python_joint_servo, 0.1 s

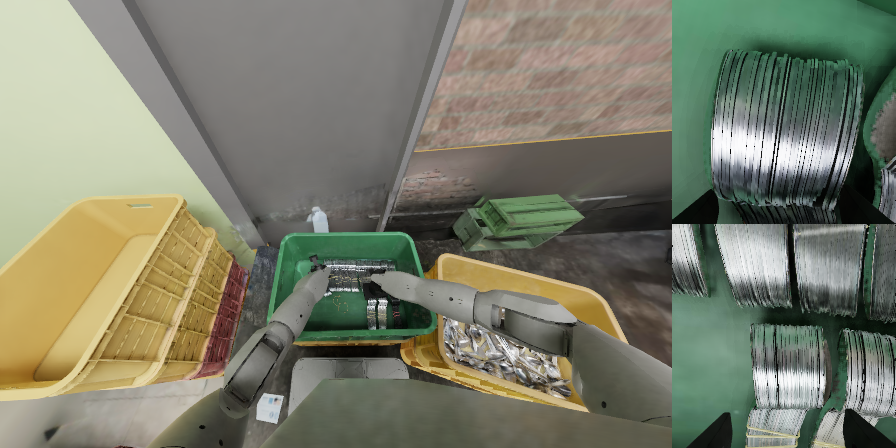R joints -39 -33 90 75 -113 -32 -47, 434 -115 340, 1 0 -100, 11 -99 0, 54. L joints 15 10 -33 -50 64 24 -41, 553 159 283, 31 14 -94, 39 -92 0, 59. Torso joints -501. Base. Camera 160 62 1285, 60 0 -80, 0 -100 0
right.servo_j([-0.672, -0.568, 1.569, 1.306, -1.969, -0.555, -0.814])
right.gripper.move(0.054)
left.servo_j([0.261, 0.170, -0.580, -0.879, 1.124, 0.419, -0.713])
left.gripper.move(0.059)
torso.move(-0.501)
base.move(0.000, 0.000, 0.000)

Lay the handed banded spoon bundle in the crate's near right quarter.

left.servo_j([0.260, 0.169, -0.580, -0.879, 1.124, 0.420, -0.713])
left.gripper.move(0.060)
